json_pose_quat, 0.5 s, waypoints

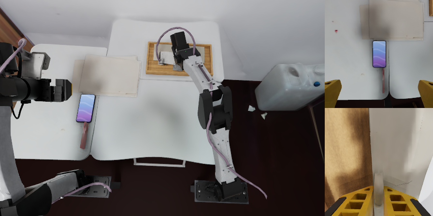R 590 -99 46, 53 0 -85, 85 -1 53, 8. L 280 322 320, 47 0 -88, 0 -100 0, 94. Camera 19 -25 879, 36 0 -93, 4 -100 2
{"right": {"position": [0.590, -0.099, 0.046], "rotation": [0.194, 0.682, 0.677, 0.196], "gripper": 0.008}, "left": {"position": [0.280, 0.322, 0.320], "rotation": [0.000, -0.970, 0.001, -0.243], "gripper": 0.094}}

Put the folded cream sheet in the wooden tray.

{"right": {"position": [0.587, -0.101, 0.030], "rotation": [0.188, 0.684, 0.681, 0.182], "gripper": 0.004}, "left": {"position": [0.280, 0.322, 0.321]}}
